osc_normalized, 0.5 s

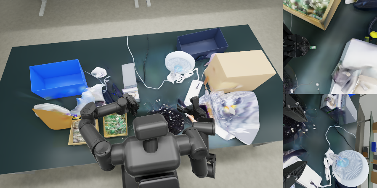R 369 -315 216, 77 25 -59, 30 -95 -2, 108. L 377 73 21, -7 -4 -100, 45 -89 0, 2. Camera -107 40 1351, 45 -3 -89, -11 -99 -2

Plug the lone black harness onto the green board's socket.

[0.000, 0.000, 0.000, 0.000, 0.000, 0.000, -1.00, 0.002, 0.000, -0.020, 0.000, 0.000, 0.000, 1.00]
